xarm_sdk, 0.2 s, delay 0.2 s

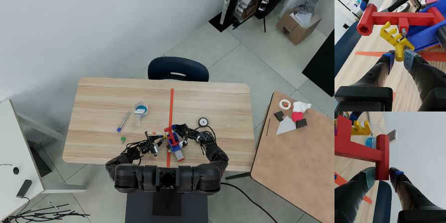R 303 -28 121, 35 93 -11, 13 6 99, 19. L 250 39 71, 53 -82 -20, -73 -33 -60, 11. Camera -41 -6 1324, 35 1 -94, 2 -100 -1
right.set_servo_cartesian([303.0, -27.6, 121.4, 96.2, -5.8, 158.5])
right.set_gripper_position(172)
left.set_servo_cartesian([250.4, 39.1, 71.4, -108.1, -51.0, -133.0])
left.set_gripper_position(104)

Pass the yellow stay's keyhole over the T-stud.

right.set_servo_cartesian([305.0, -28.7, 120.7, 96.7, -6.1, 157.8])
right.set_gripper_position(0)
left.set_servo_cartesian([247.0, 37.3, 70.7, -103.9, -42.4, -135.8])
left.set_gripper_position(0)
